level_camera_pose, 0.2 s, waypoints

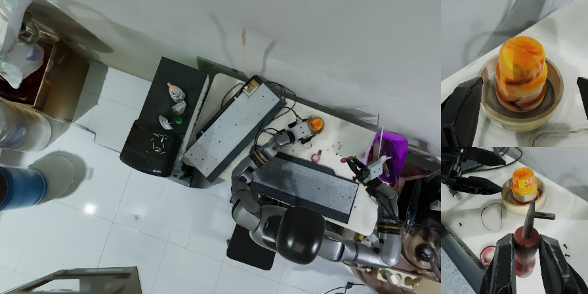R 476 1091 77, -45 48 75, 88 13 45, 15. L 352 1173 213, 84 38 40, 43 0 -90, 63. Camera 1243, -1 99 11, 100 1 0
R619773269455548575588513545015 L588793303584538540543500410063

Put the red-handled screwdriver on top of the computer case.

R609772271442535573581525552000 L581789298590526536537503407053
